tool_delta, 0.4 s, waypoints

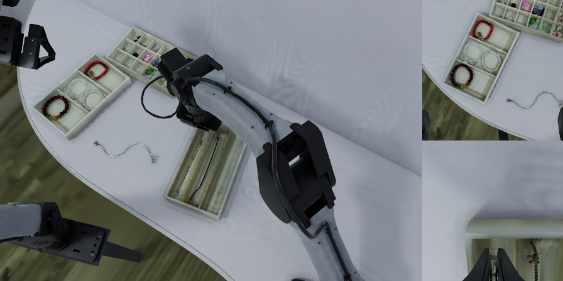R -14 699 355, 8 98 16, 93 -2 -37, 7. L -330 434 366, 9 89 45, 98 1 -20, 98. Camera 736, 0 92 40, 100 0 0

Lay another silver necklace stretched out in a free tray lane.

R496498512500497499493 L500500500
